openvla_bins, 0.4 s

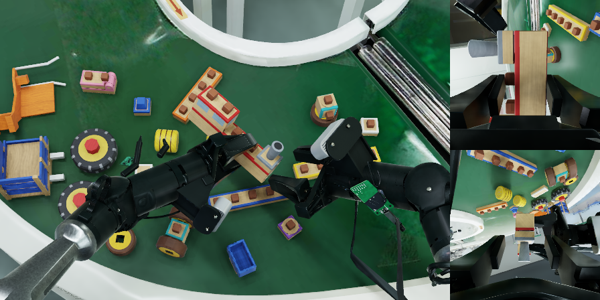R 93 27 906, -74 -12 67, -60 58 -56, 57. L 32 0 939, 81 -33 50, -30 50 81, 43. Camera 1019, 0 -43 -90

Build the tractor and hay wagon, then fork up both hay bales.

122 127 131 129 128 128 206 128 128 128 128 129 129 0
